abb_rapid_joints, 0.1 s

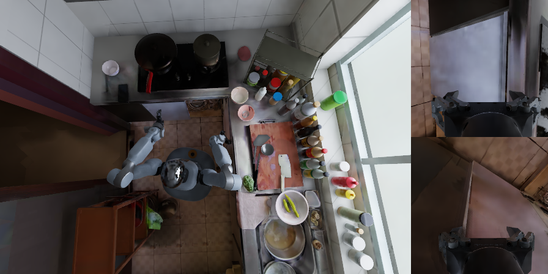R joints -69 -66 38 132 24 -7 -47, 380 -320 -160, 37 -36 -86, 70 71 1, 90. L joints 49 73 -36 -132 92 -29 -18, 427 264 -41, 69 18 -71, 68 18 71, 102. Camera 62 -198 1366, 18 5 -98, 20 -98 -1
T_ROB_R: MoveAbsJ [-68.9,-66.3,38.1,132.4,23.8,-6.5,-47.3], vmax, fine, tool0;
T_ROB_R: g_MoveTo 89.9;
T_ROB_L: MoveAbsJ [49.0,73.2,-36.0,-132.0,91.9,-29.1,-18.0], vmax, fine, tool0;
T_ROB_L: g_MoveTo 101.6;

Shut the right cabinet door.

T_ROB_R: MoveAbsJ [-68.9,-66.3,38.3,132.2,23.9,-6.7,-47.0], vmax, fine, tool0;
T_ROB_L: MoveAbsJ [48.9,73.2,-36.0,-132.2,91.9,-29.1,-18.0], vmax, fine, tool0;
